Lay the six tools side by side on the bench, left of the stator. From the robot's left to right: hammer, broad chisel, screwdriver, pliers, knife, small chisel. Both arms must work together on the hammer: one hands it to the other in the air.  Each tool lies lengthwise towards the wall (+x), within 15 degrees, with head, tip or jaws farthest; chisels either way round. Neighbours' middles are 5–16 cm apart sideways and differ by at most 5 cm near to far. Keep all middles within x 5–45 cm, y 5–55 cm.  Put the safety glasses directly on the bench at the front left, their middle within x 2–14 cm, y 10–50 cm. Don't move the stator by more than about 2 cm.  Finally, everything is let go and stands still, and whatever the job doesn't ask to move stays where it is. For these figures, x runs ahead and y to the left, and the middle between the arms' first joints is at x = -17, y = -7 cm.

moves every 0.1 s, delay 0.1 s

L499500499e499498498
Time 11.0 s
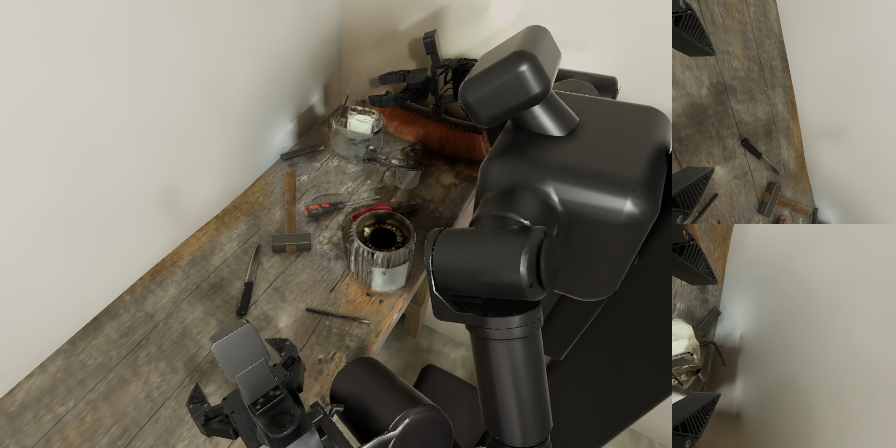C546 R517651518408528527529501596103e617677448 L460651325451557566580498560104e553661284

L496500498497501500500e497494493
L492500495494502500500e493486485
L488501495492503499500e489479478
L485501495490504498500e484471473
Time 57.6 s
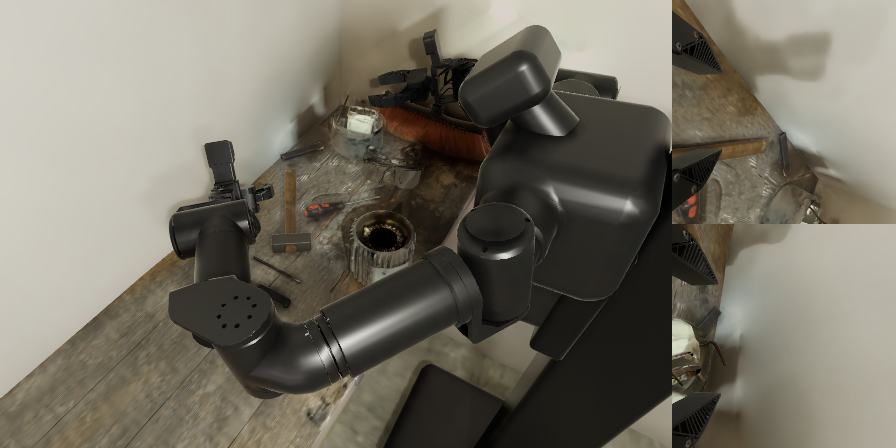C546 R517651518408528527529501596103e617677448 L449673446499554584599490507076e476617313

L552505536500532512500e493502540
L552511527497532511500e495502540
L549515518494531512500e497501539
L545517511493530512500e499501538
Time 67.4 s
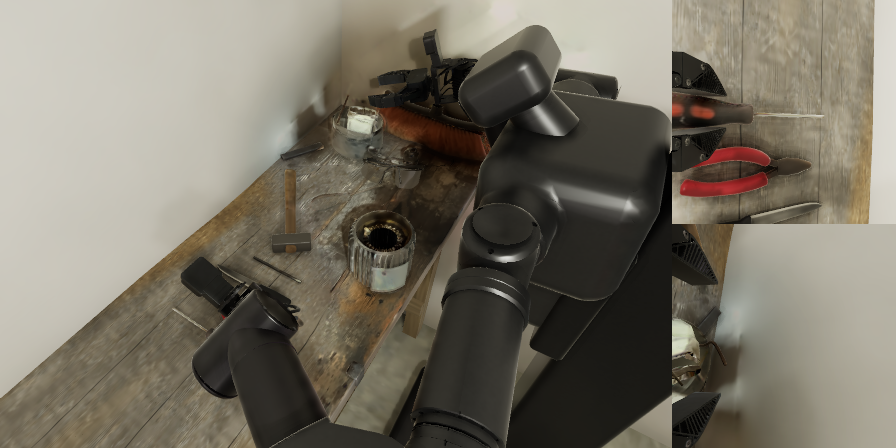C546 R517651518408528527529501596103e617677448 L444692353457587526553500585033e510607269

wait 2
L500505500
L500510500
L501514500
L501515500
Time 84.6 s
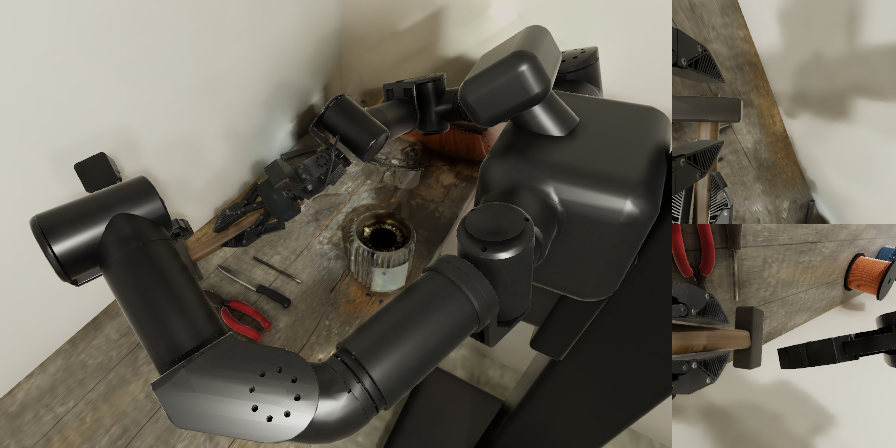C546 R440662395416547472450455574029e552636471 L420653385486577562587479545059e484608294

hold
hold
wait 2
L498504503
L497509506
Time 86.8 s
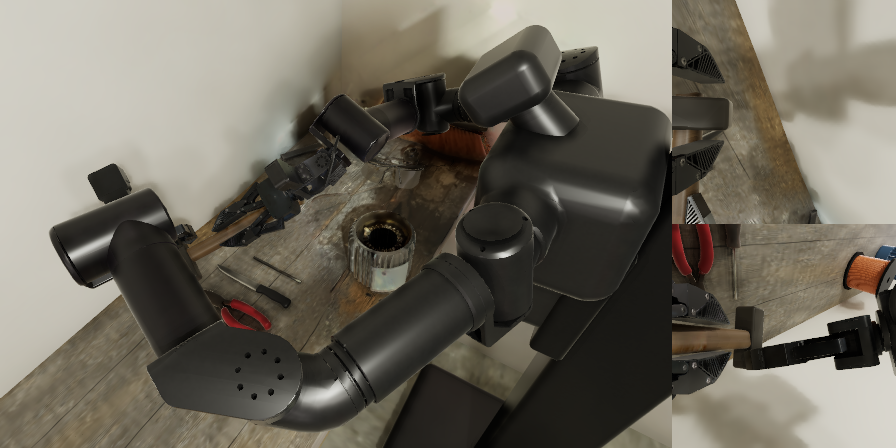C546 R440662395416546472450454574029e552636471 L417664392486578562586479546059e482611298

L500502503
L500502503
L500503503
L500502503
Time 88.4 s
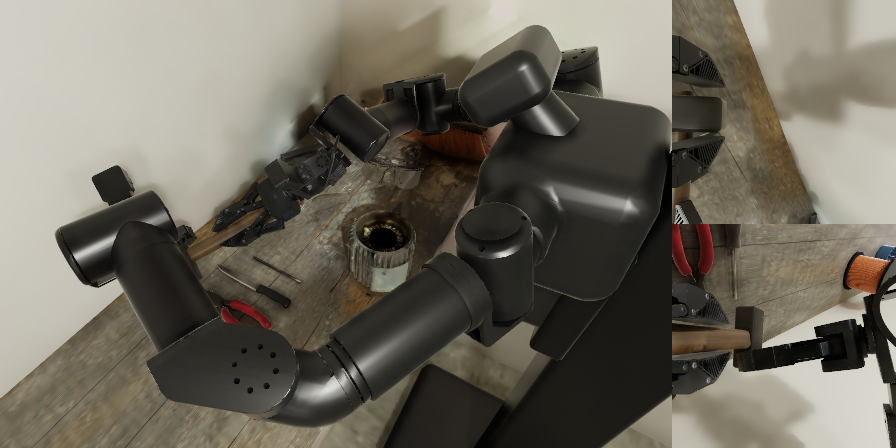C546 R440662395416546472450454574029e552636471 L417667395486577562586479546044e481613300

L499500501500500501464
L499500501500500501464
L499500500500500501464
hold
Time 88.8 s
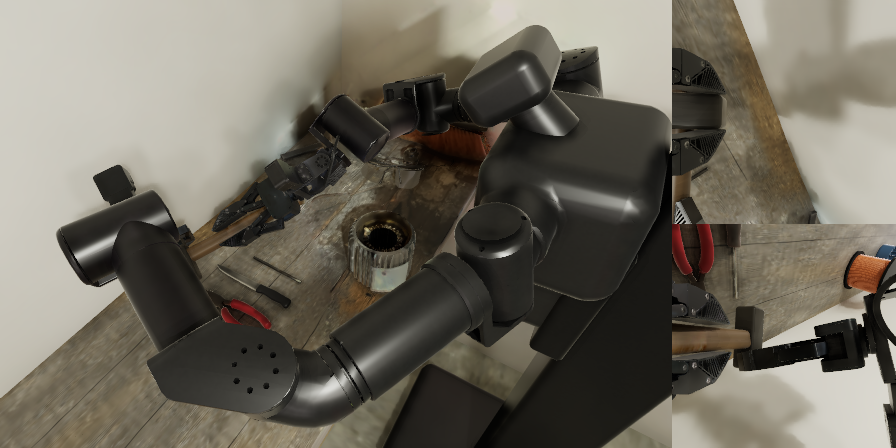C546 R440662395416546472450454574029e552636471 L417667395486577562587479545037e481613300

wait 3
R500499499500499500526
R500499499500499500526
R500502501500500500523
R502510505501501498510 L502494504
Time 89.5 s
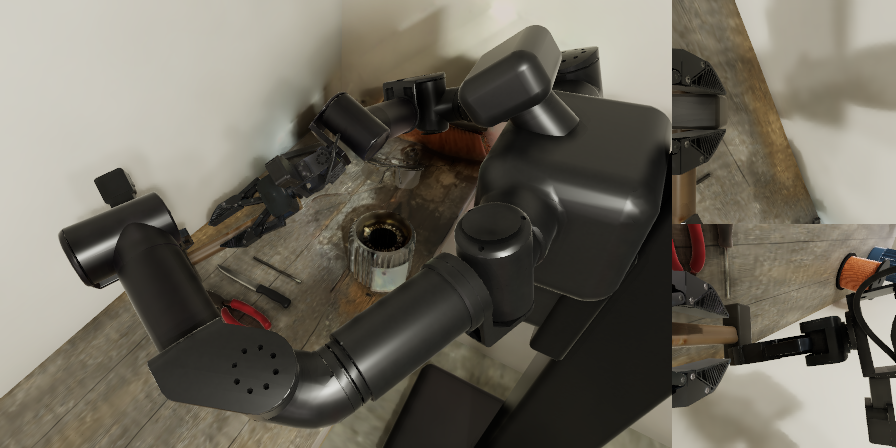C546 R440659394415544470450454574048e552635471 L417668394485578561586480546036e481613300

R502510505 L500494503
R501506503 L500494502
R500504502 L500496502
R500502500 L500498501
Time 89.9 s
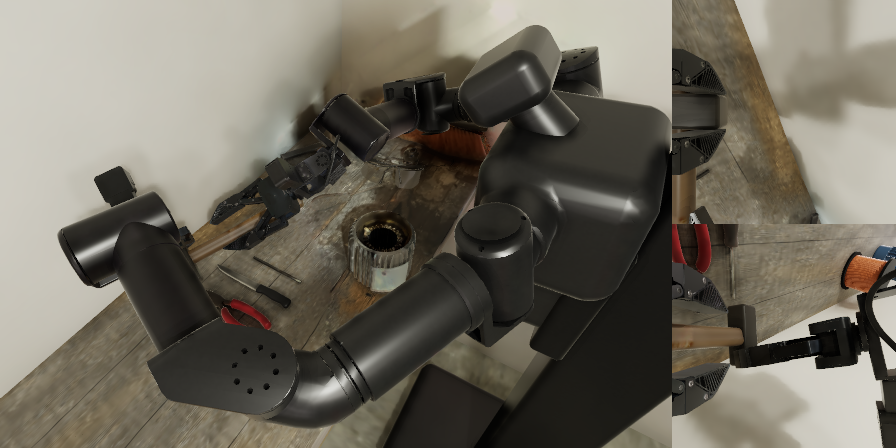C546 R440661395416546471450454574053e552635471 L417667395486578561587479546036e481613300

R502496499
R505491497
R505486496
R504484495
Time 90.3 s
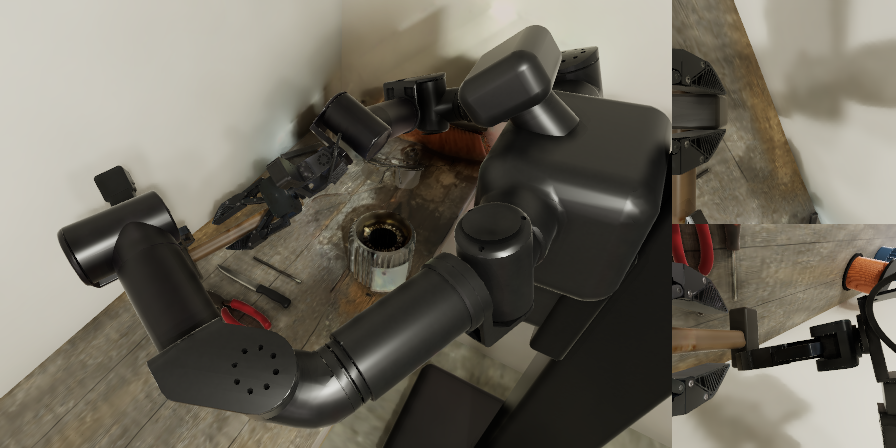C546 R441660394416547472450455574053e552635471 L417667395486577562587479546036e481613300

R504484495
R504484495
R504484496e496488503
R504484496e496487503
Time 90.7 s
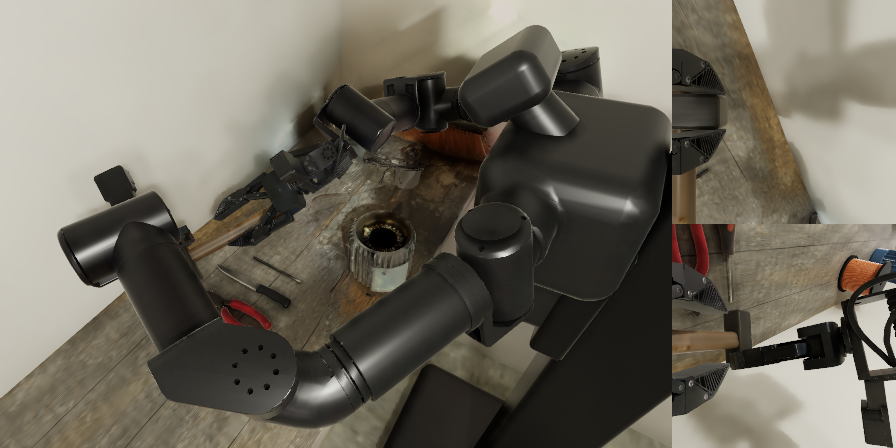C546 R443656393416547471450455574053e551634471 L417667395486577562587479546036e481613300

R503484498501500502506
R504486497501500501506
R502489497500500500505
R500493498
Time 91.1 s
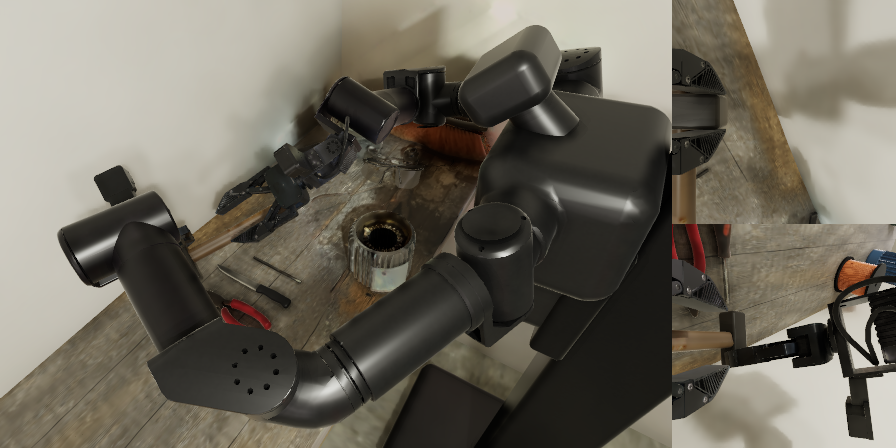C546 R445651392416547472450454574058e550631471 L417667395486577562587479546036e481613300

R499497500
R499498500
R499498500
R500498500
R500498500
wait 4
L497499500e500500501
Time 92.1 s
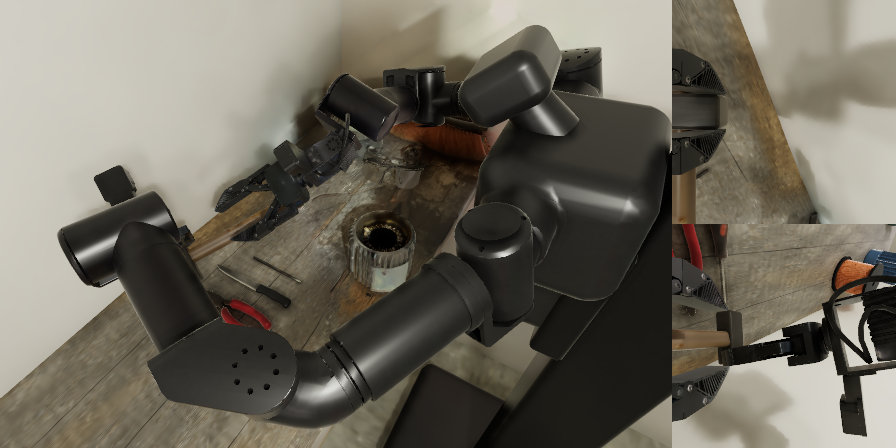C546 R445650391416546472450454574059e550631471 L417667395486577562587479546036e481613300

L489498501502500502490e499500502
L479497503504500504490e499500502
L472497502504500506490e498501503
L466497499504501508490e498501505
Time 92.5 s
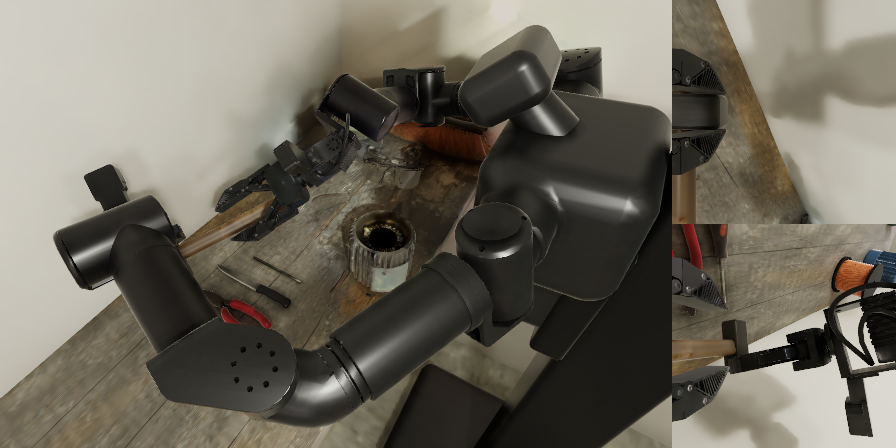C546 R445650391416546472450454574059e550631471 L411665395482574565588482545036e481613300

L464495499504504511490e498501505
L464497496502507512490e497501506
L468499492500510513490e497501507
L474501489497513514490e497501507
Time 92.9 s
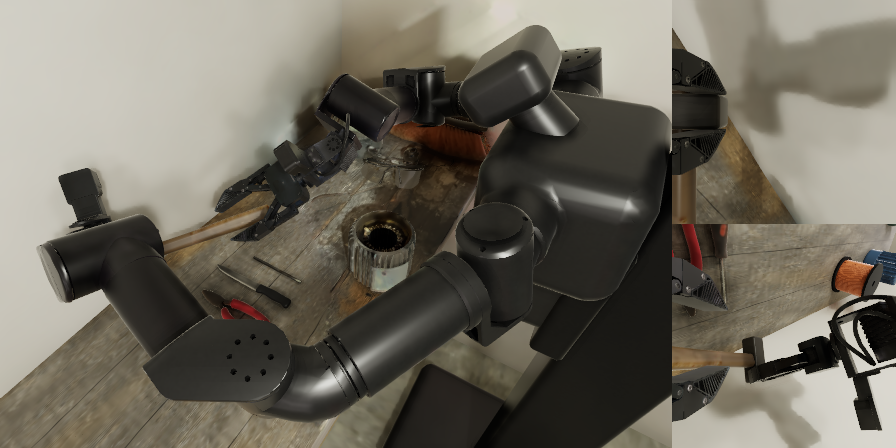C546 R445650391416546472450454574059e550631471 L396662394476567570593495536036e480613302

L482508484493517513490e497501507
L491515479489519511490e497500508
L499523472486521510490e497500507
L505528465482522508490e497500506
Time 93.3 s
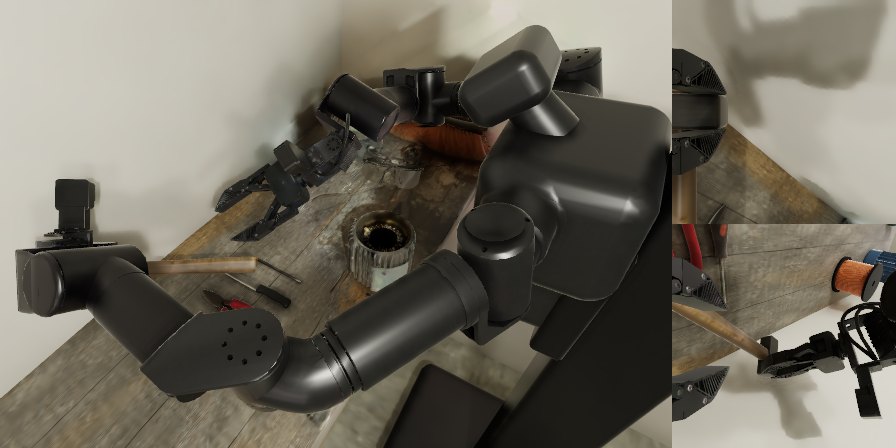C546 R445650391416546472450454574059e550631471 L391665387482571568598516509036e479613305

L510534457478522505490e497501507
L515535453477521502490e497501507
L517534449477519500490e498500506
L516531445476517498490e498500505
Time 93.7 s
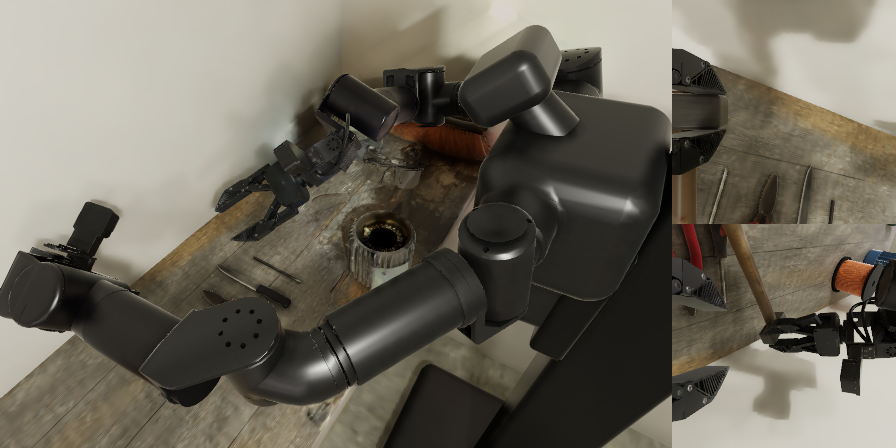C546 R445650391416546472450454574059e550631471 L396677369497588547594519471036e478613307

L515525446478514497490e498500506
L513518455482511497490e499500504
L510513464486508497490e499500503
L505508478491504498490e499500503
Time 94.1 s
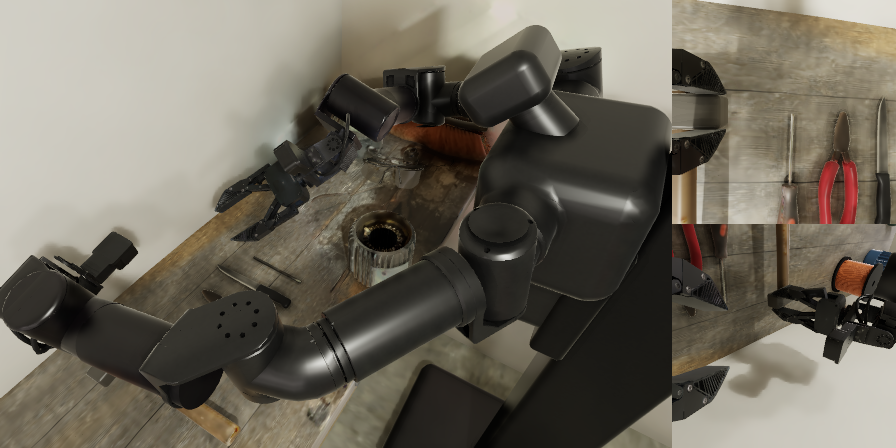C546 R445650391416546472450454574059e550631471 L403686349508598520586504449036e477613308

L501504491496501499490e499500502
L500502498
L500503498
L501503498
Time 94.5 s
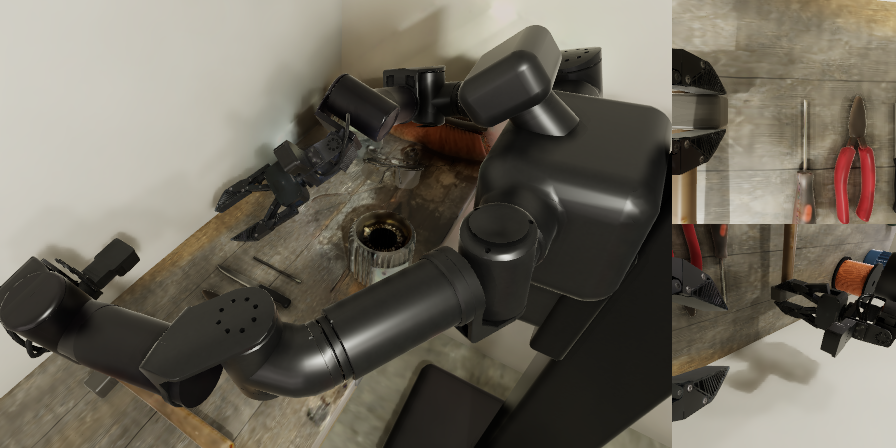C546 R445650391416546472450454574059e550631471 L403687346509598516585501447036e477613309

L501503498
L501503498
L500502498
L500502498
hold
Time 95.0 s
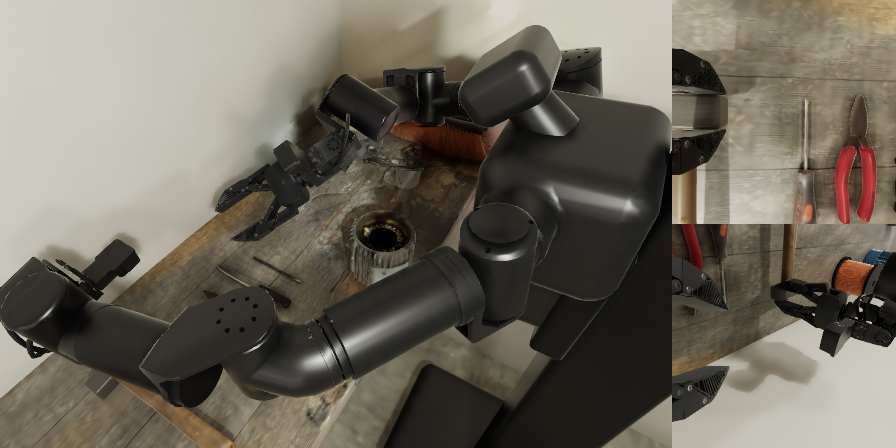C546 R445650391416546472450454574059e550631471 L403687346509598515585500447036e477613309

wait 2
L500506500
L500512500
L501515500
L502516500
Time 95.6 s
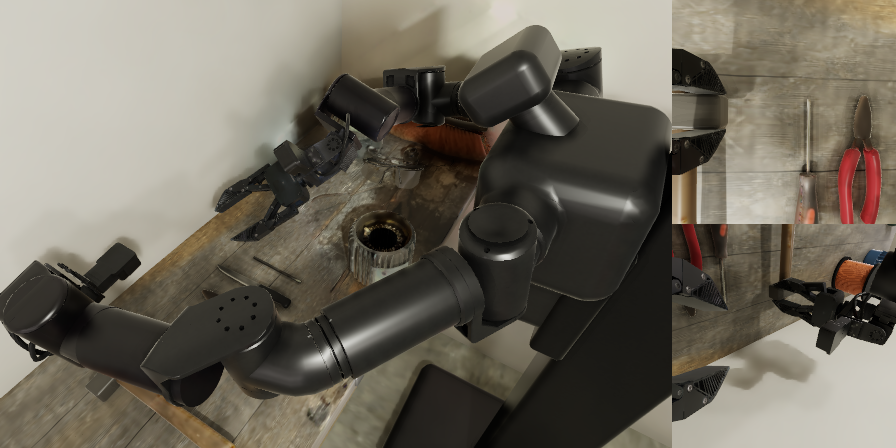C546 R445650391416546472450454574059e550631471 L403690346509598515585500447036e477614310

L501516500
L501516500
L501515500
L501515500
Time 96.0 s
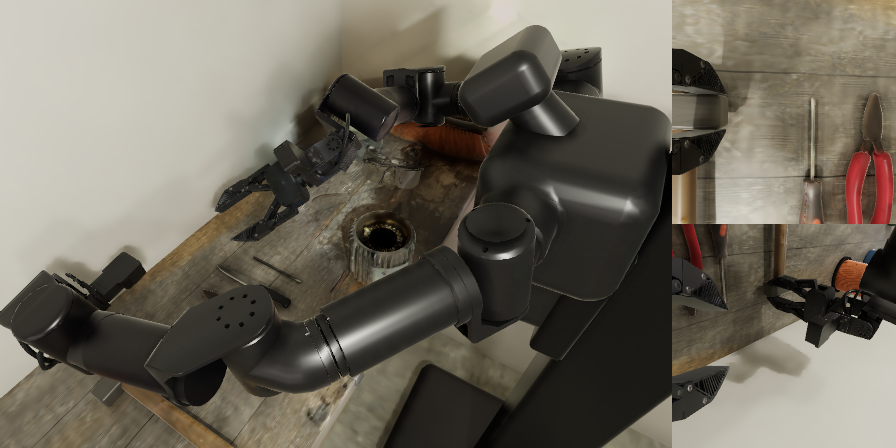C546 R445650391416546472450454574059e550631471 L403696345509598515585500447036e477617312

L501513500
L501512501
L501510501
L502512500
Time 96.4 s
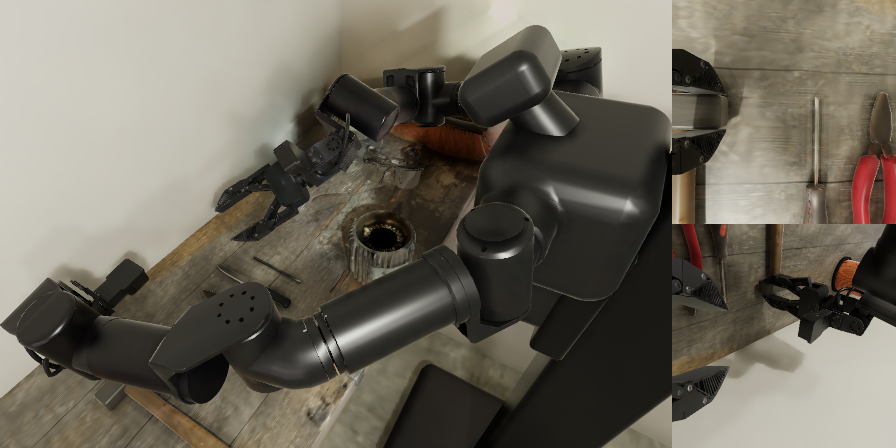C546 R445650391416546472450454574059e550631471 L403700346509598515585500447036e476618314

L502511500499500500520
L503510500499500500520
L504509499499501499518
L502504498500500499508
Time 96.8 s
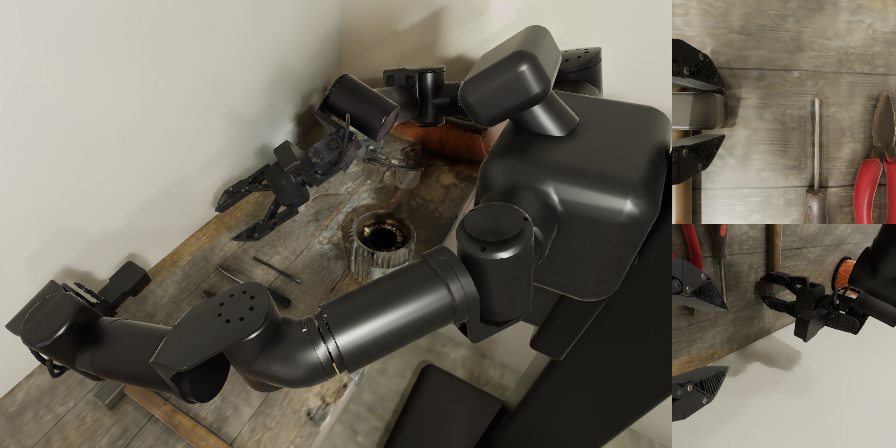C546 R445650391416546472450454574059e550631471 L403701346509598515585501447050e476619314

L502503498
L502503500
L501502499
L500501498
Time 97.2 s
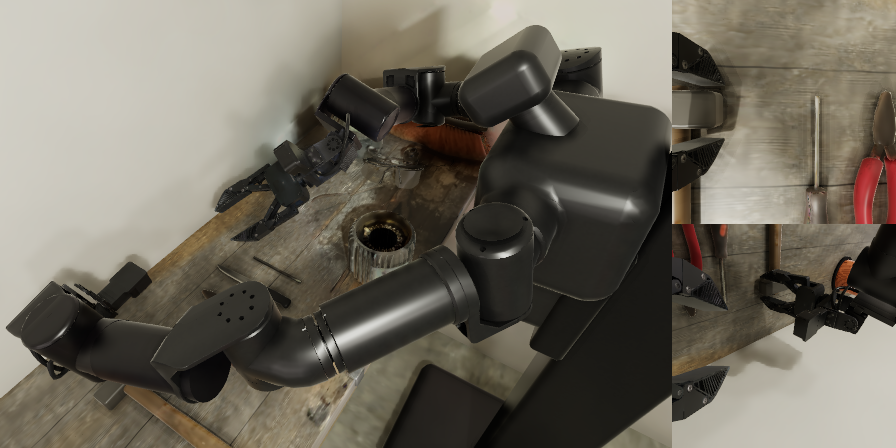C546 R445650391416546472450454574059e550631471 L403702346509598515585500447055e476619314

L500495499
L500490499
L499485499
L498483499
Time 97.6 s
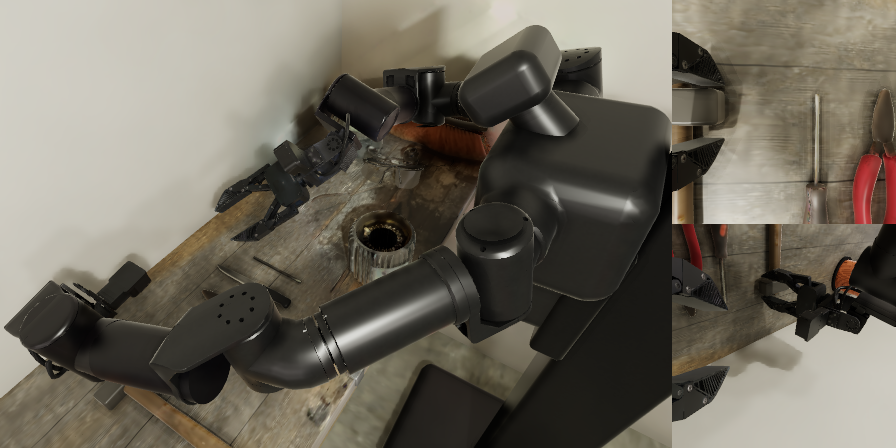C546 R445650391416546472450454574059e550631471 L404700345510598515585499447055e476619313

L497483500
L497483500
L497483500500500501505
L497483500500500501505
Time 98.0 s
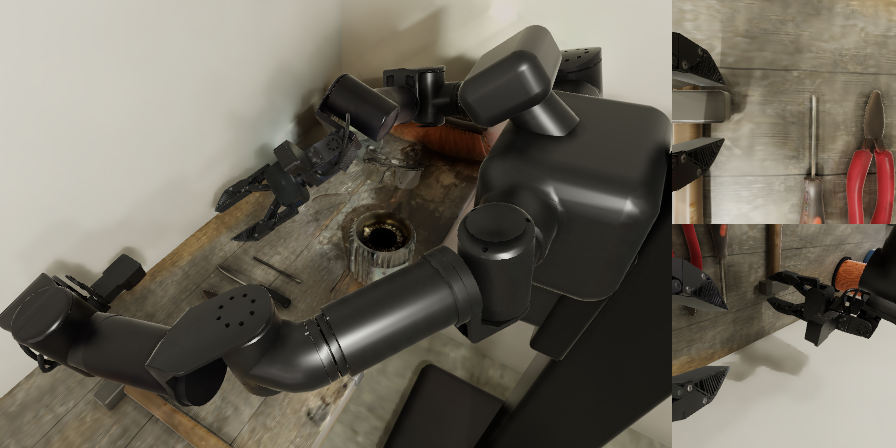C546 R445650391416546472450454574059e550631471 L404695345510598514585499447055e477616312

L497483500
L498483499
L498488500
L498494500
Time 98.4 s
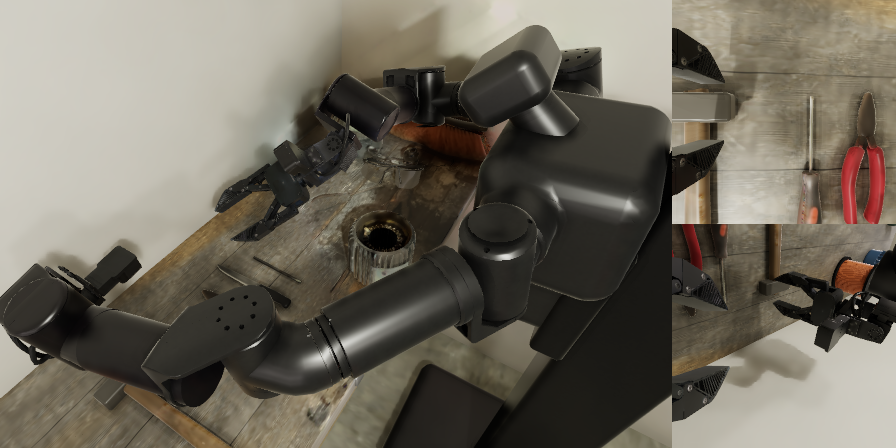C546 R445650391416546472450454574059e550631471 L403690345510599514585499447059e477614310

L498497500
L499497500
L499497501
L499498501
hold
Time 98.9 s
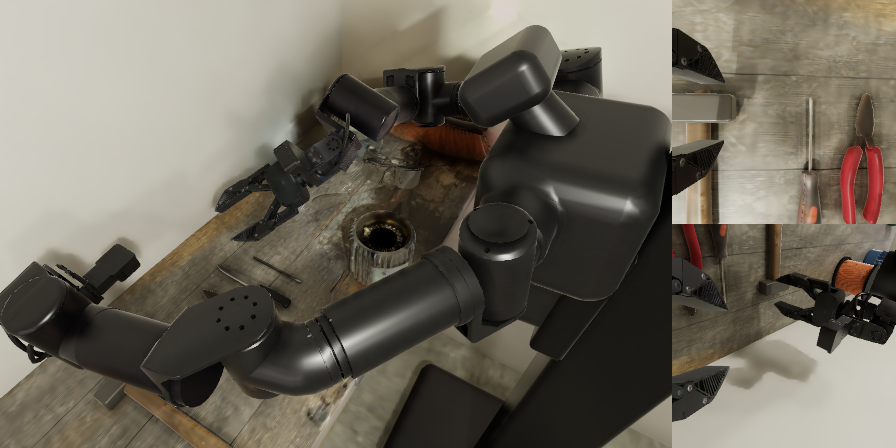C546 R445650391416546472450454574059e550631471 L403689345509599514585500447059e477614310

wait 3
R499502503e501500501
R496508511501500498500e502498504
R492518523503501496500e504496507
R489525537504502494500e505495510
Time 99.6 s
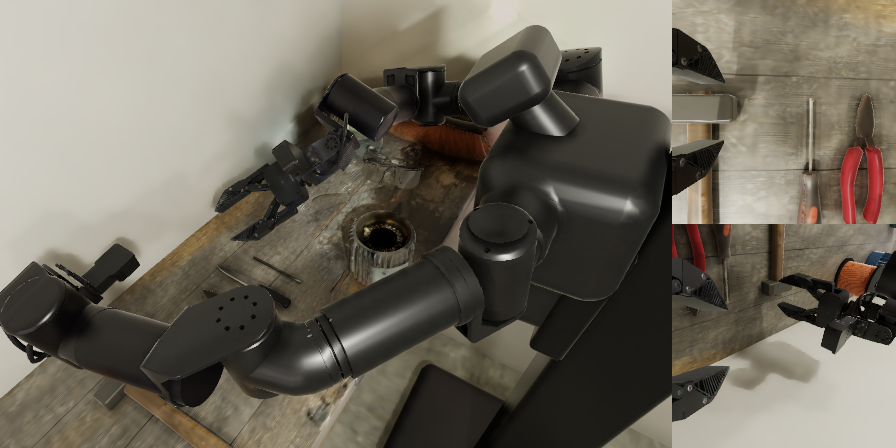C546 R444652394417548472449455573059e550630472 L403689345509599515585500447059e477614310

R488532549504503491500e507493513
R488536562505504489500e509491515
R490538573506505488500e510490517
R495539583506506487500e513489519
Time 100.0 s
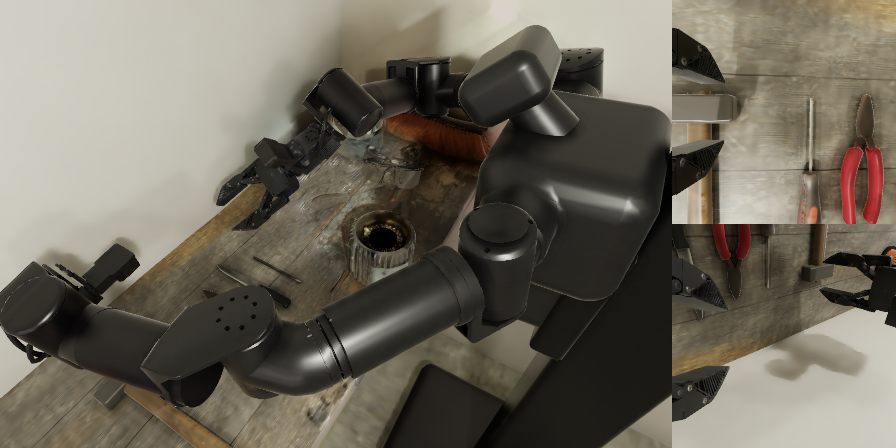C546 R440665413424560477445457572059e553627477 L403689345509599515585500447059e477614310

R501538592505506486500e515488520
R508535600504507486500e517487521
R516531606504509485500e518487520
R525527606504509485500e517487518
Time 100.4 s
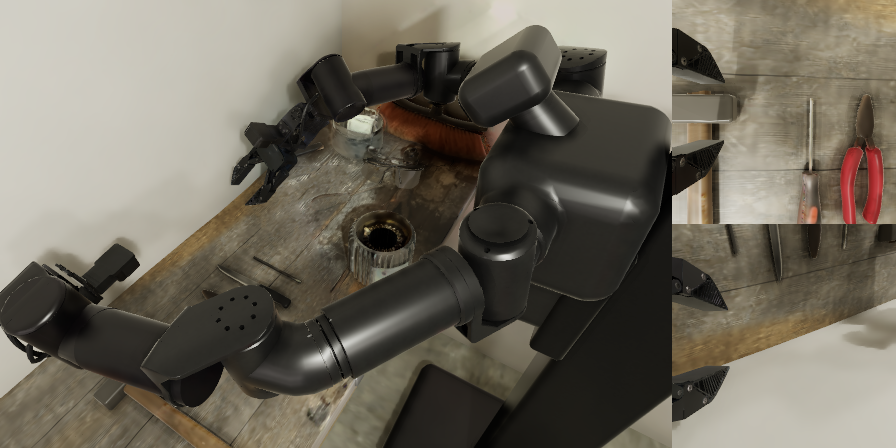C546 R442680449436576487443465574059e559622484 L403689345509599515585500447059e477614310

R533521603502509485500e518487518
R540517601501510485500e518487516
R544511595501511486500e517488514
R546507584500510487500e517489513
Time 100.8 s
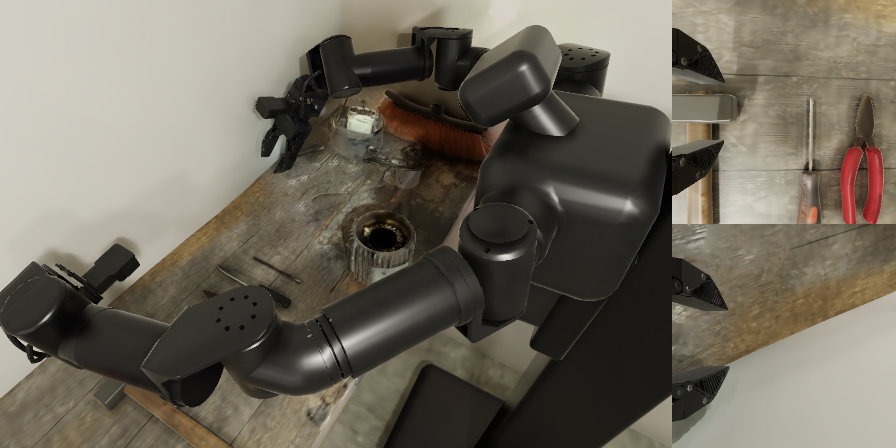C546 R455689489454588495445475580059e566618491 L403689345509599515585500447059e477614310

R546503572499509489500e516490511
R543501562499508491500e515492510
R538499549499507492500e512494507
R529499535499506494500e508495505
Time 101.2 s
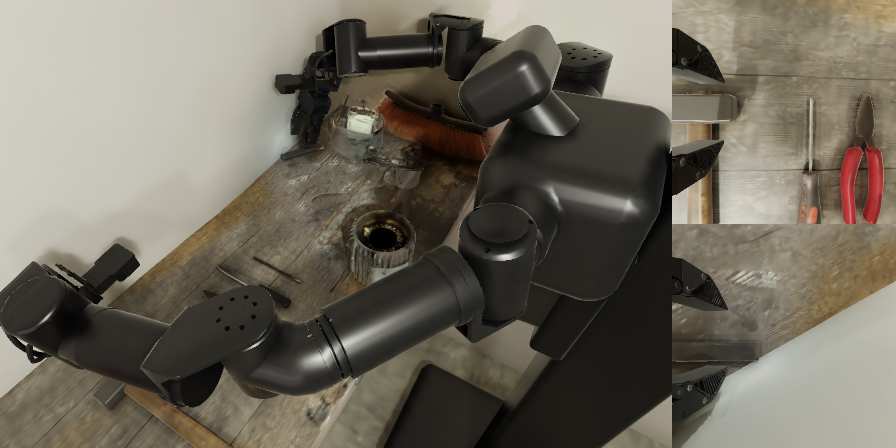C546 R473690516467595498452485586059e571614495 L403689345509599515585500447059e477614310

R517499520499504497500e505497503
R508500509e503499502
R502500503
hold
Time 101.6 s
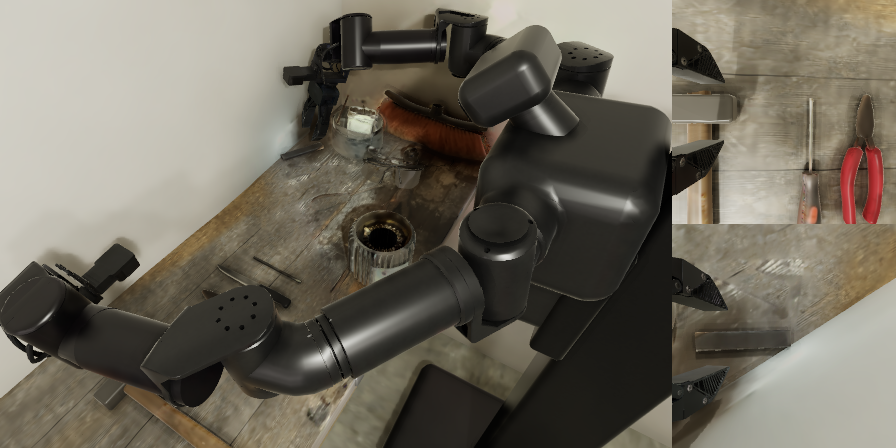C546 R479689523471596499455488588059e573613497 L403689345509599515585500447059e477614310

hold
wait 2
R500505503501498498491
R499510506502496497491
R498514505501497498492
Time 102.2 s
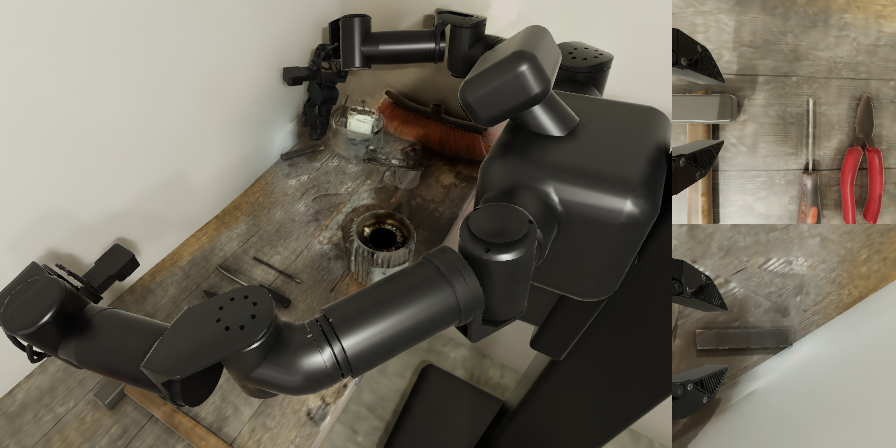C546 R478690524473596499453487587056e572613496 L403689345509599515585500447059e477614310

R499515503
R500518501
R500518500
R500518500
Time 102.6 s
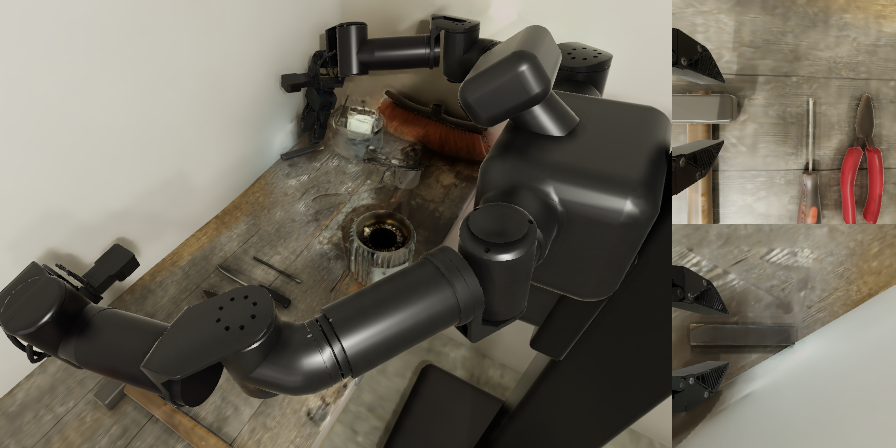C546 R477696526473596499451487586050e569615494 L403689345509599515585500447059e477614310

R500517500
R500515500
R499512499
R499511499
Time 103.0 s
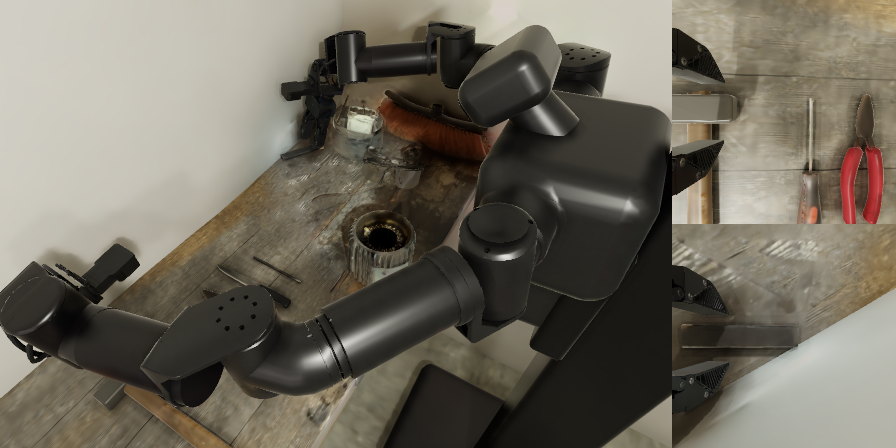C546 R477701526474596499451487586050e568618493 L403689345509599515585500447059e477614310

R499510499
R500507500500500499460
R501503500500500499460
R501502499500500500460
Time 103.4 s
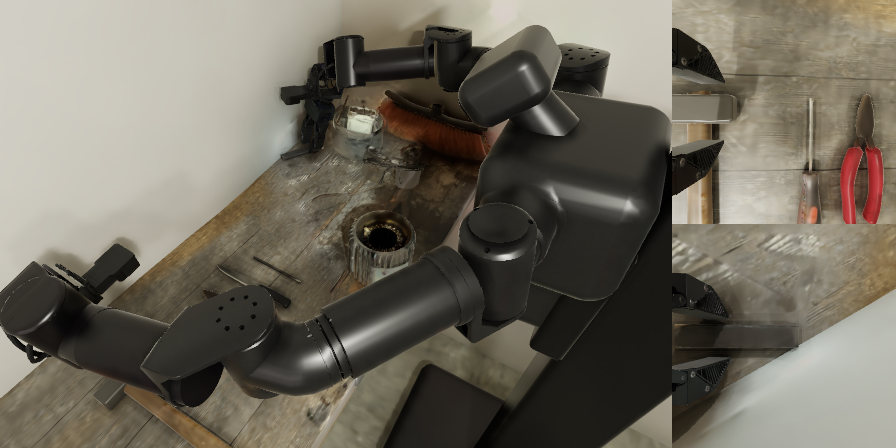C546 R476704526474597499451488586034e567619492 L403689345509599515585500447059e477614310

R501501500500500500474
R501501500500500500474
R501501500500500500474
R502496500
R503490500
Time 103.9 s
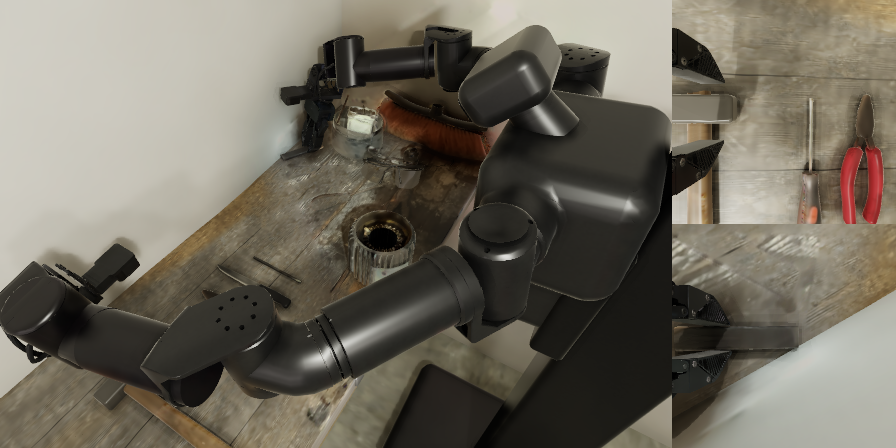C546 R477704525474597499451487586027e567619492 L403689345509599515585500447059e477614310

R502485501
R499481501
R499481501
R500482501
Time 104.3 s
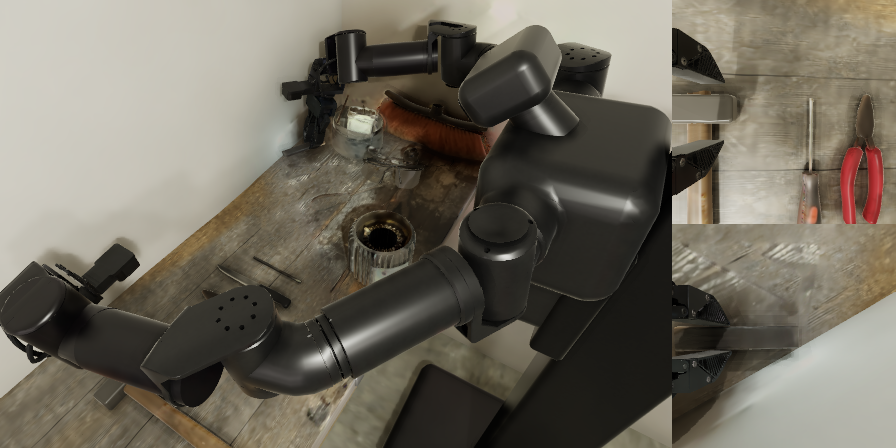C546 R478699525475597499451488586027e569617493 L403689345509599515585500447059e477614310

R500488501
R499493501
R498497500
R498497500
